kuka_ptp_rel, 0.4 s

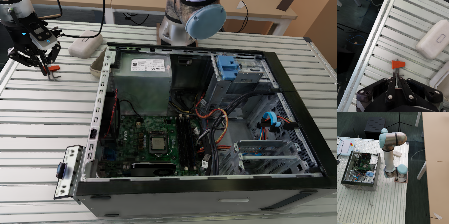R joints 15 -75 122 -137 -90 -97, 252 -424 32, 0 1 -100, -39 92 0, 7. Camera 735 -123 484, -59 11 -80, 5 99 10

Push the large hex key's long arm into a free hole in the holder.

PTP_REL {A1 5.10, A2 -7.65, A3 -1.81, A4 9.54, A5 0.02, A6 3.93}
GRIP(13.9)
